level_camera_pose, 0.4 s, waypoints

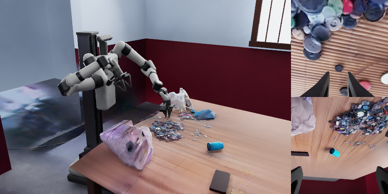R -115 501 1539, 53 83 -19, 32 2 95, 89. L 165 790 1745, 7 100 -5, -91 9 41, 22. Camera 811, 0 34 94, 100 0 0
R471625635553583481532502595089 L541697686507600495409509541022

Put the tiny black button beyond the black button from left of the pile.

L542701686508600495410509542021
